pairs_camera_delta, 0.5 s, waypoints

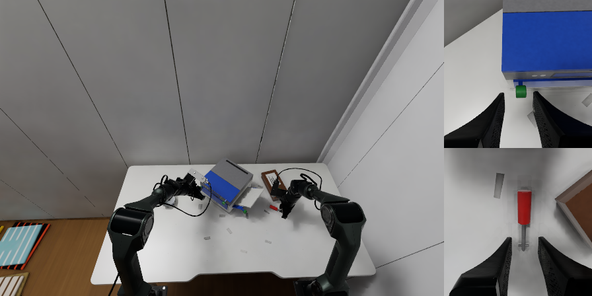R 302 300 1008, -10 63 77, 39 -68 62, 30. L -118 193 987, 38 14 91, 79 47 -40, 31. Camera 985, 2 -67 -74

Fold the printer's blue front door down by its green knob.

R: rotation rx=+0.1 ry=-0.1 rz=+0.0 grip=-1 | L: position x=+14 y=+6 z=+21 rotation rx=+0.0 ry=+0.9 rz=+0.4 grip=-6
